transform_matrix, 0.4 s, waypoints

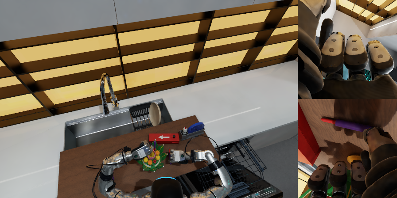R 249 -82 62, 7 14 -99, 4 -99 -13, 25, tips 13 -87 144, 10 -123 142, 12 -90 92, 28 -90 92, 44 -95 87. L 280 79 241, 89 -25 -37, -15 -94 29, 19, tips -6 97 134, -8 128 133, 0 97 84, 14 99 85, 28 102 82. Camera -56 61 1038, 63 1 -78, 1 -100 -1
right matrix: 0.997 0.036 0.066 0.249 0.027 -0.990 0.136 -0.082 0.070 -0.134 -0.989 0.062; gripper: 0.025; thumb: 0.013 -0.087 0.144; index: 0.010 -0.123 0.142; middle: 0.012 -0.090 0.092; ring: 0.028 -0.090 0.092; little: 0.044 -0.095 0.087
left matrix: 0.422 -0.146 0.895 0.280 0.210 -0.944 -0.253 0.079 0.882 0.295 -0.368 0.241; gripper: 0.019; thumb: -0.006 0.097 0.134; index: -0.008 0.128 0.133; middle: 0.000 0.097 0.084; ring: 0.014 0.099 0.085; little: 0.028 0.102 0.082

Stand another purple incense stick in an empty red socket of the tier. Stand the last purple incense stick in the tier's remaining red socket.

right matrix: 0.997 0.023 0.073 0.249 0.014 -0.993 0.121 -0.077 0.075 -0.119 -0.990 0.049; gripper: 0.029
left matrix: 0.171 -0.060 0.983 0.301 0.556 -0.818 -0.147 0.119 0.813 0.572 -0.107 0.262; gripper: 0.023; thumb: -0.006 0.098 0.133; index: -0.008 0.127 0.133
